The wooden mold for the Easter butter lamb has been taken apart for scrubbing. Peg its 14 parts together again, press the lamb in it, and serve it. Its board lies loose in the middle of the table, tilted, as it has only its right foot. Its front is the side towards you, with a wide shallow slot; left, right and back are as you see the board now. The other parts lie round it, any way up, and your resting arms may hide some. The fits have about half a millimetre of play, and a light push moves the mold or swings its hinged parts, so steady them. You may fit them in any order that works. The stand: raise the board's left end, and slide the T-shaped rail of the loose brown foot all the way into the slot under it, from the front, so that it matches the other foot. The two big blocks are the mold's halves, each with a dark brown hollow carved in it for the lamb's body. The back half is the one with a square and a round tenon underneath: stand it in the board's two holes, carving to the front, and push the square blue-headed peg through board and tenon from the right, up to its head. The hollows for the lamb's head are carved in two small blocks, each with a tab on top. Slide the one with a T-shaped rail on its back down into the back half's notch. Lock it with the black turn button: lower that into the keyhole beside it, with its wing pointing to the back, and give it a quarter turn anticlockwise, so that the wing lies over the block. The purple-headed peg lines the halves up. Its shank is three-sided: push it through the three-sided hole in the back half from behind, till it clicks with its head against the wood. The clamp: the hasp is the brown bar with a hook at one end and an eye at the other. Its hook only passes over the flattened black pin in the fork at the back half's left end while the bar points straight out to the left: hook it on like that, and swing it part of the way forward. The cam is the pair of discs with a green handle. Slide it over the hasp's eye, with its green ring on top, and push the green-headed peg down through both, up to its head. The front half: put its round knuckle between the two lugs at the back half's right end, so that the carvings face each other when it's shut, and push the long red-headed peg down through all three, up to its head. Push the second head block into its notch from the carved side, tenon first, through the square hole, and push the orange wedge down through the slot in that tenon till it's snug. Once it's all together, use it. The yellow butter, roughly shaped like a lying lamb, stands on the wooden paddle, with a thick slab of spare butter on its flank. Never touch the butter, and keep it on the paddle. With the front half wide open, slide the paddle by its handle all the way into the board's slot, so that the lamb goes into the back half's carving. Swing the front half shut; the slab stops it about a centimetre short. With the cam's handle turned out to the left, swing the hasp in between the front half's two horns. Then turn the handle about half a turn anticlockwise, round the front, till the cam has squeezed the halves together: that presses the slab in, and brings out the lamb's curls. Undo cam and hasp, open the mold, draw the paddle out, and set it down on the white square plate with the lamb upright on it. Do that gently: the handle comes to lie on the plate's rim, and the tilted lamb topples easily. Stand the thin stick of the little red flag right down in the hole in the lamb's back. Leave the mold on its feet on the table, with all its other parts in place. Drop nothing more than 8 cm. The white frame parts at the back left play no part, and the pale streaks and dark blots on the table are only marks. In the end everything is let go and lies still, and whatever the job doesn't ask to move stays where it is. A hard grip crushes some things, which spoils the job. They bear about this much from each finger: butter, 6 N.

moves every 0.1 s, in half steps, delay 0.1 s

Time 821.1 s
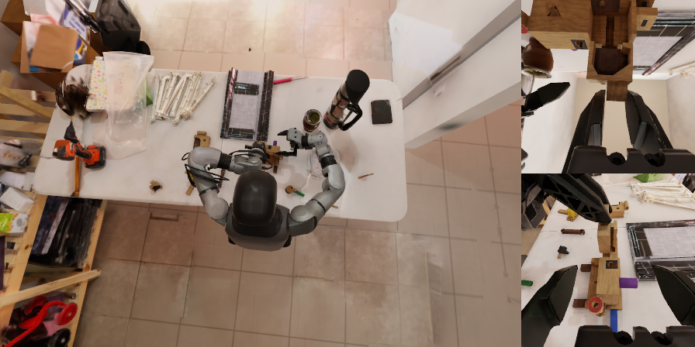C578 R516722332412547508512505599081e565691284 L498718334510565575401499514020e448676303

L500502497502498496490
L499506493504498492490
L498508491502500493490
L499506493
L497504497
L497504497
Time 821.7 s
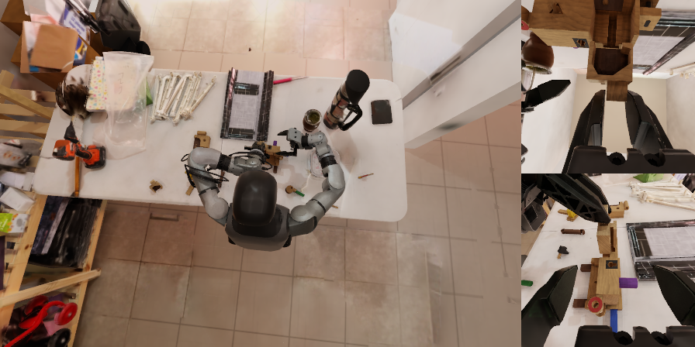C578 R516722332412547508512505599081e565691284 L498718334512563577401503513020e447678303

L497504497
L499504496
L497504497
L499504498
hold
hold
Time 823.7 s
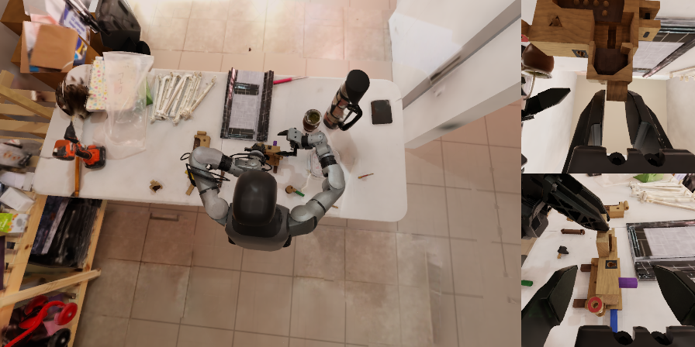C578 R516722332412547508512505599081e565691284 L498722333512563577401503513020e449677304

L500512500e510494502
L500512500e511494504
L500514500
L499514498
L500512500
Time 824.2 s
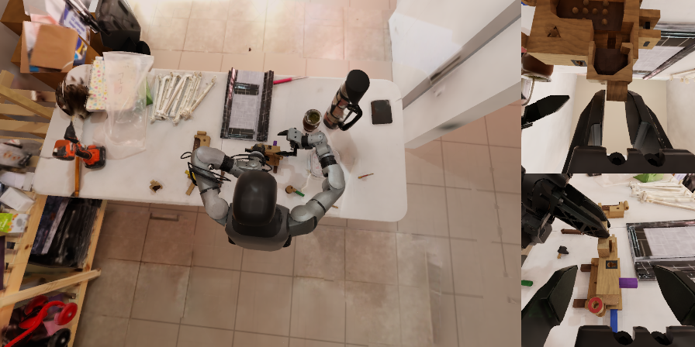C578 R516722332412547508512505599081e565691284 L498725334512563577401503513020e450678304

L500514500
L500512500
L500512500
L500514500
L500514500e511498504
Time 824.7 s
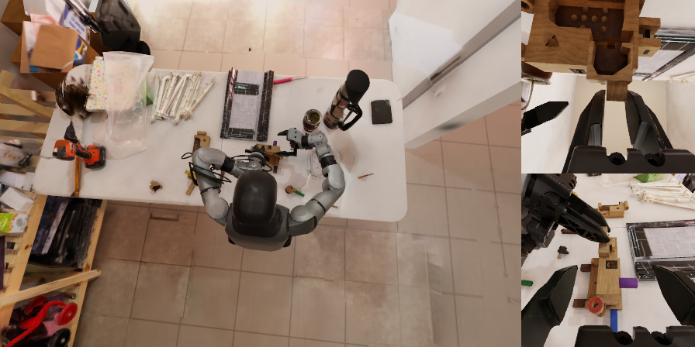C578 R516722332412547508512505599081e565691284 L498727334512563577401503513020e451679305

L500514500e513496503
L500516500
L500512500
L500512500
L500516500
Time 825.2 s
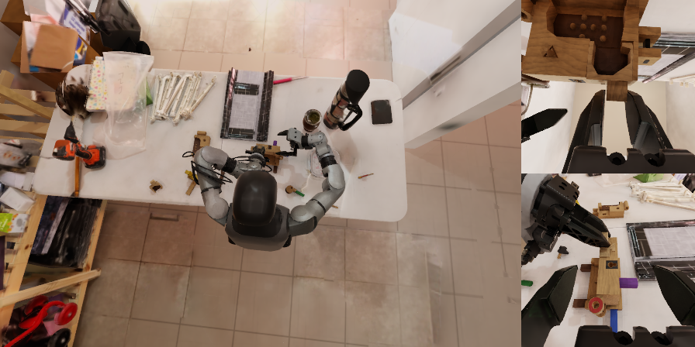C578 R516722332412547508512505599081e565691284 L498730334511563577401503513020e453680305

L500518500
L500500500500500500490
L500500500500500500490
hold
hold
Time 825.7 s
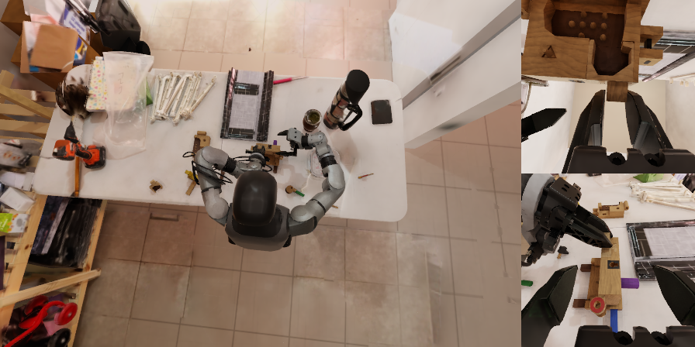C578 R516722332412547508512505599081e565691284 L498730335512562578401503512020e453681305

L499502498500500500514
L499502498498500501513
L500502500498500501509
hold
hold
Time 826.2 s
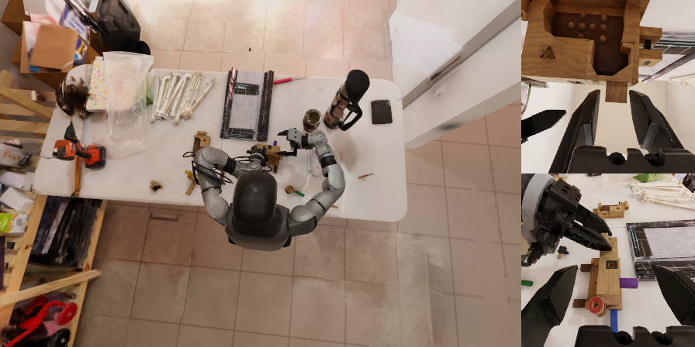C578 R516722332412547508512505599081e565691284 L498731334511562577401503512031e453680305

hold
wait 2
L499484483
L496470467
L496464457
L496466457
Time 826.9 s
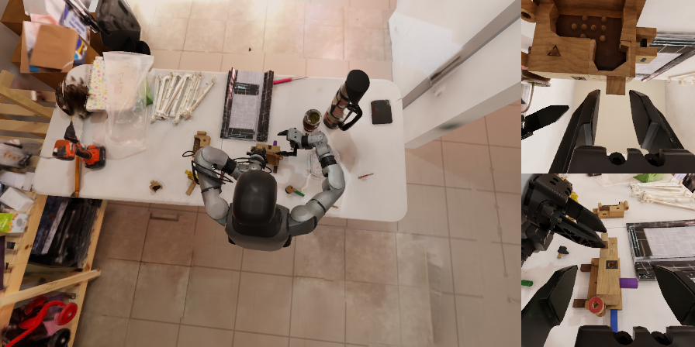C578 R516722332412547508512505599081e565691284 L498728331511562577401502512031e453679305

L497478471
L500488487
L500494497
L502496499
hold
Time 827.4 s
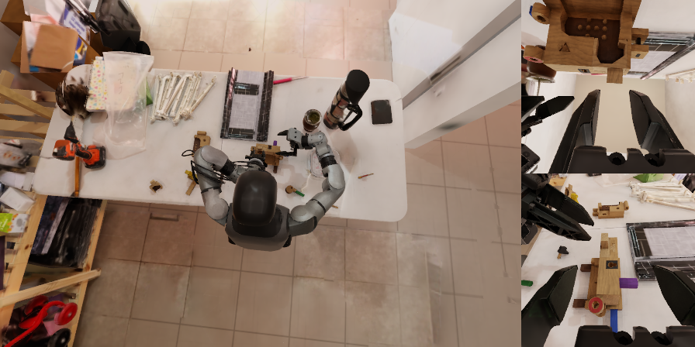C578 R516722332412547508512505599081e565691284 L497725327511562577401502512031e453678305

hold
hold
hold
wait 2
L478494505487484497500
L458486508475468495500
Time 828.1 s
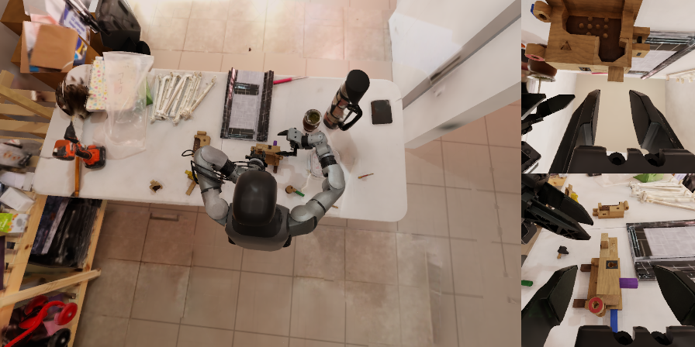C578 R516722332412547508512505599081e565691284 L497724327511562578401503511031e452677304

L441486497454460494500
L438486484441460494500
L439506462428468494500e440460461
L446522449422476493500e449476462
L454542437418482491500
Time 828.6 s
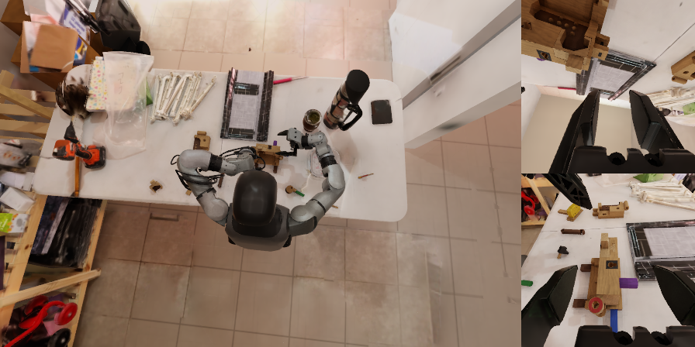C578 R516722332412547508512505599081e565691284 L482721325494586551402505480031e440670298

L461552433419486489500
L469556433421486482500
L474552433423482478500
L482550440426478472500
L486550444429474470500
